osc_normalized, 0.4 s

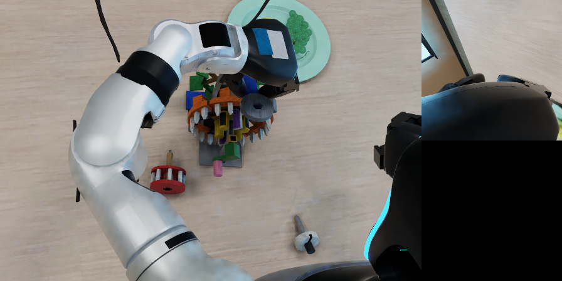R 259 -246 182, 47 -62 -63, 5 73 -68, 17, tips -33 73 132, -33 96 124, -59 42 53. L 321 30 220, -7 -1 -100, -6 -100 2, 17, tips 24 72 117, 24 97 119, 54 44 49. Camera 6 210 728, 41 -20 -89, -6 -98 19

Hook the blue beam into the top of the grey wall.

[0.000, 0.000, 0.000, 0.000, 0.000, 0.000, 0.51, 0.000, 0.000, 0.000, 0.000, 0.000, 0.000, 0.000, 0.000, 0.000, 0.002, 0.001, -0.001, 0.000, 0.000, 0.000, 1.00, 0.000, 0.000, 0.000, 0.000, 0.000, 0.000, 0.000, 0.000, 0.000]
